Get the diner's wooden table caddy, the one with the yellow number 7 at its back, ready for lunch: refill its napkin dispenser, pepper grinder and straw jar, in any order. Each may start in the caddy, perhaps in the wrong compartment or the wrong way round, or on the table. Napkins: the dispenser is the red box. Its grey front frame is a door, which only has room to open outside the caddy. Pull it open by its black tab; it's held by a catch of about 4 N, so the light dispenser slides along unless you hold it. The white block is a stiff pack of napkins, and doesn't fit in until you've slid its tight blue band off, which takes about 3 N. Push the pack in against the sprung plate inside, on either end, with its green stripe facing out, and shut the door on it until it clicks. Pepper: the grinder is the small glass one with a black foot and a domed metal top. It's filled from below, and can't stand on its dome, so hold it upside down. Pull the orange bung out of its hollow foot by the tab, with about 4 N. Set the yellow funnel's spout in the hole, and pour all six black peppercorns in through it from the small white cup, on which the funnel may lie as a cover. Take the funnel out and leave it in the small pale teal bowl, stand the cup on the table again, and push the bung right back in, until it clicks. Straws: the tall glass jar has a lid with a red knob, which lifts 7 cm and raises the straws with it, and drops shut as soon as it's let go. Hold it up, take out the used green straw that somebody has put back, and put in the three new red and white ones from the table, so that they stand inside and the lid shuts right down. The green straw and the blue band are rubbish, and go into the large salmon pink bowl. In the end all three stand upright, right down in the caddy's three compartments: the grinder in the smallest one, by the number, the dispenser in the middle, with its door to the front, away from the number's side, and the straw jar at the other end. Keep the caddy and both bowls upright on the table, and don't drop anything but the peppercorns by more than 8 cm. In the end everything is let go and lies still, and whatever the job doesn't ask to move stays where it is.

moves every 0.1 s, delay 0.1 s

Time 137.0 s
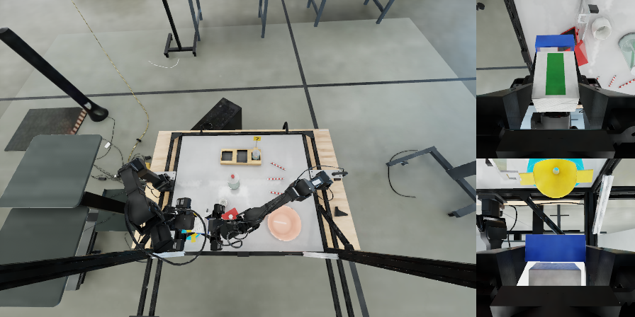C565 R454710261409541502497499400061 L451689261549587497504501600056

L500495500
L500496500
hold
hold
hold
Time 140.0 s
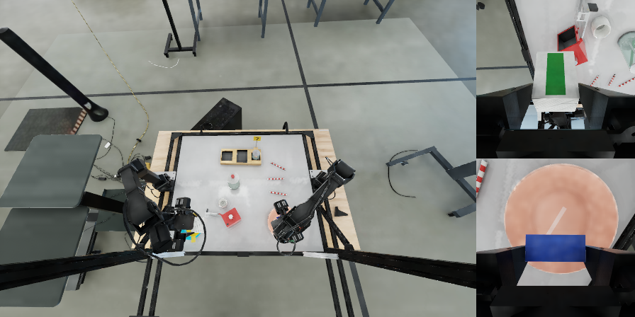C565 R552732268497600501535502406061 L451688261549587497504501600056

R499515500
R499515500
R500514501
R500515500
R499515500
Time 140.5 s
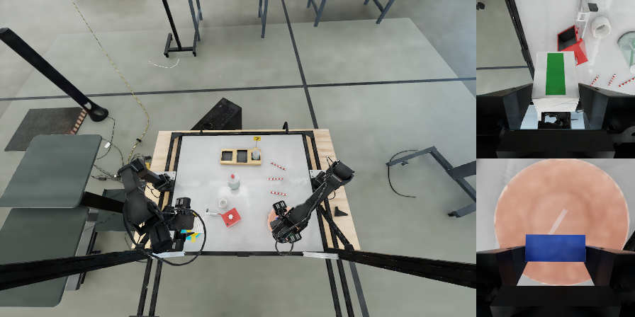C565 R552739268497600501535502406061 L451688261549587497504501600056

R499515500
R500515501
R500515501
R500515501
R500509500500500500518
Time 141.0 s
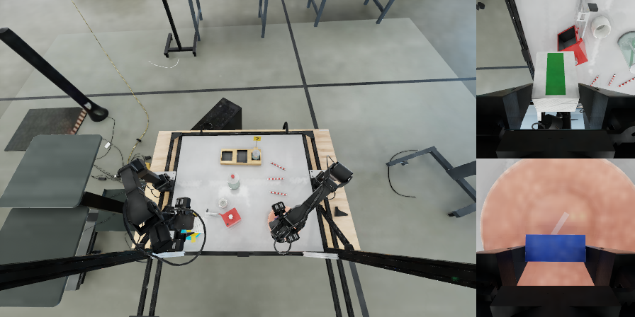C565 R551747268497600501535502406061 L451688261549587497504501600056

R500503500500500500518
R500500500500500500516
hold
hold
hold
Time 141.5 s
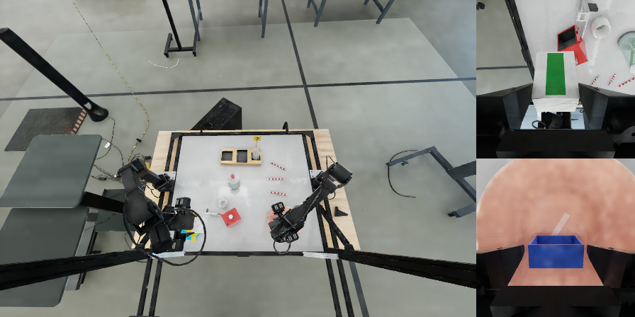C565 R551748268497600501535502406078 L451688261549587497504501600056

hold
R500488500
R500475500
R500468500500500500465
R501469500500500500465
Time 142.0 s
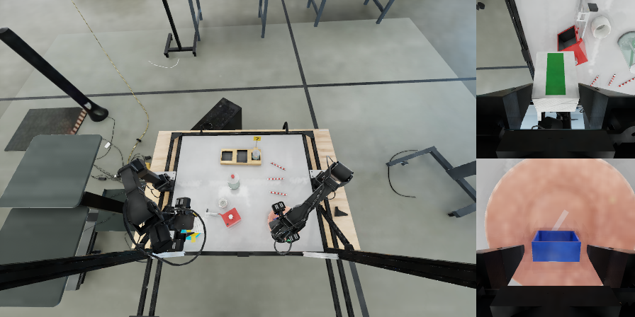C565 R551742268497600501535502406072 L451688261549587497504501600056

R500481500500500500477
R499493500500500500495
hold
hold
hold
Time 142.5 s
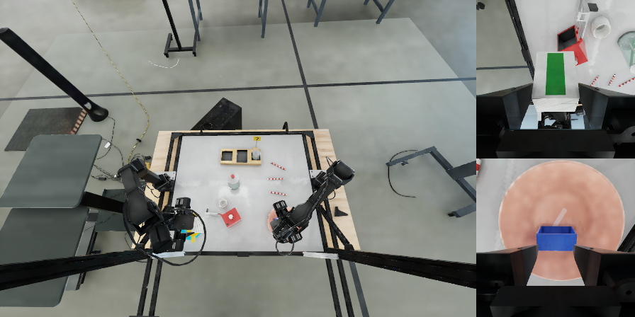C565 R552736268498600501535502406043 L451688261549587497504501600056

R491500499500502503500
R466498496499508510500
R434495494499516518500
R408490497499523526500
R397485504499527530500
R397481511498529531500
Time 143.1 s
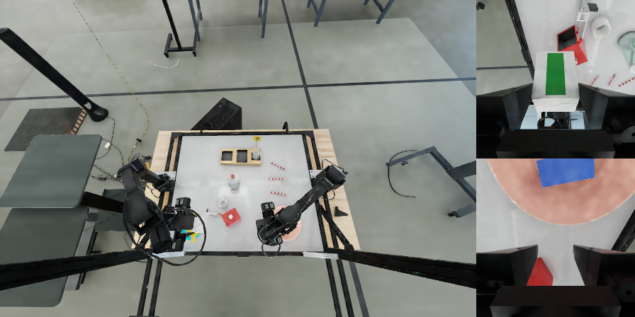C565 R523734266471596504511507401043 L451688261549587497504501600056

R408480517497528529500
R428482519497523524500
R456488514498515515500
R483495505499506506500
R497500501
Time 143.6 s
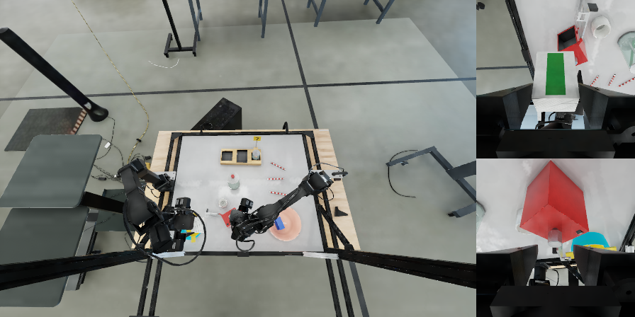C565 R487726273440578518471500404043 L451688261549587497504501600056

hold
hold
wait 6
R499502501500499500500
R497504503500498500500
R497505503
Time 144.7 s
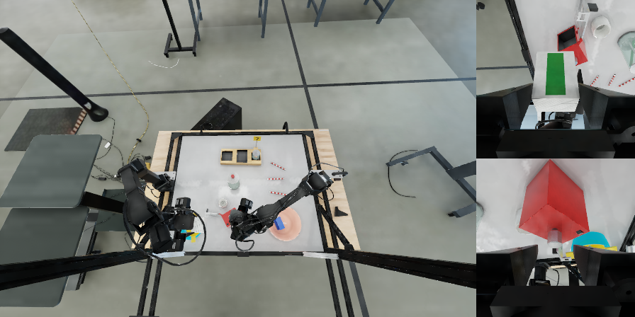C565 R487727273440578517472500404043 L451688261549587497504501600056

R498502502
R498502501
R497503501
R497504501
R497504501
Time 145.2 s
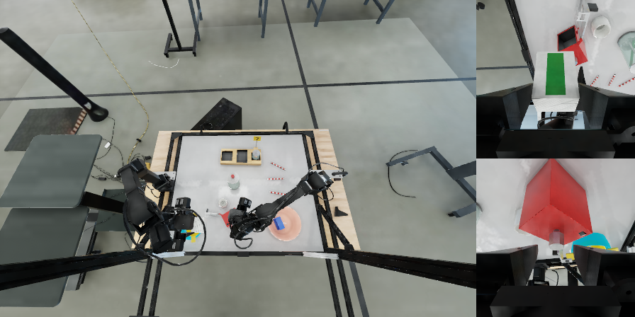C565 R486729274440578517473500404043 L451688261549587497504501600056

R497503500
R497504501
R497504501
R497503501
R497504500
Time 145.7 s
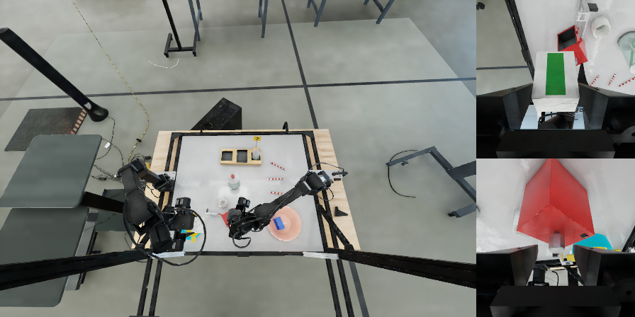C565 R484731275440578517473500404043 L451688261549587497504501600056

R497504500
R497503500
R497503501
R498501500500499500460
R499500500500499500460
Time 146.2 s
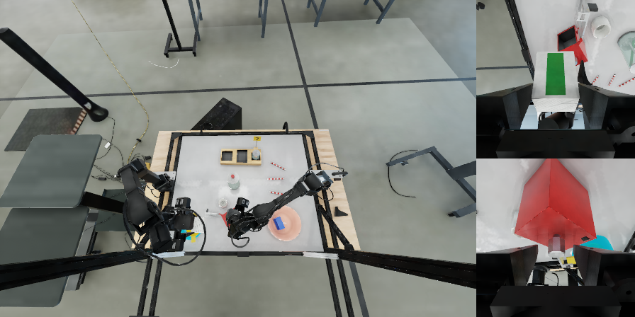C565 R483732275440578517473500404037 L451688261549587497504501600056

R500500500500499500470
R500500500500500500480
R500499500500500500480
R499499499500500500480
hold
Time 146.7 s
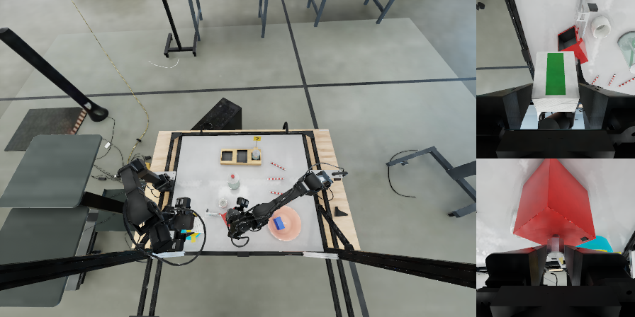C565 R483732275440578516474500403020 L451688261549587497504501600056

hold
hold
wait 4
L503507497500497501490
L512524493500491501490
L522549488500484502490
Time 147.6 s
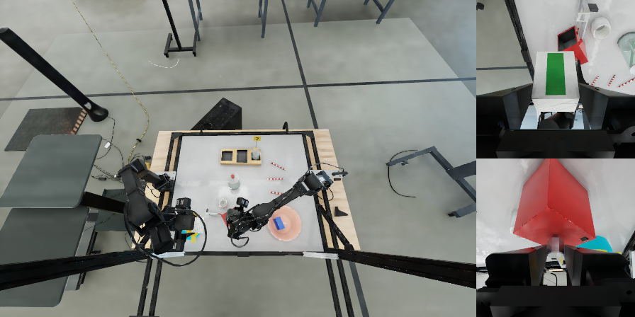C565 R483732275440578516474500403020 L452690261549587498502501600056

L527572488500477502490
L526585492500474501490
L521589501501473500490
L515582507501476499490
L508566511500480499490
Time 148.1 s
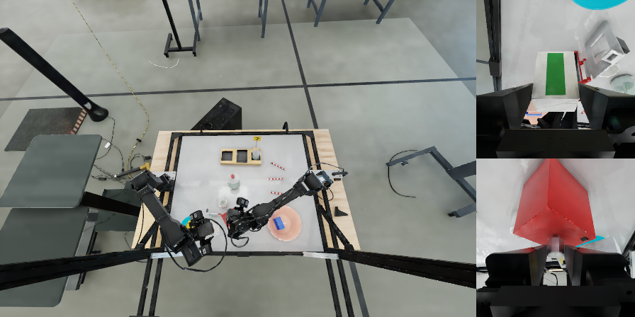C565 R483732275440578516474500403020 L463728258544588519462499593056

L503541508500488499490
L501517504500495499490
L501503501
hold
hold
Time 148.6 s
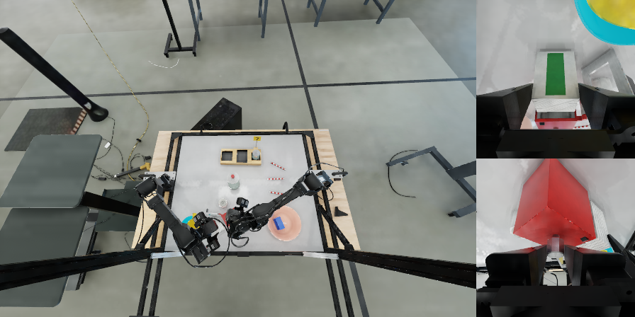C565 R483732275440578516474500403020 L464742261542587526449499586056

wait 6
L501500501
L503500502
L505500502
L505500502
L505500502
L503501501
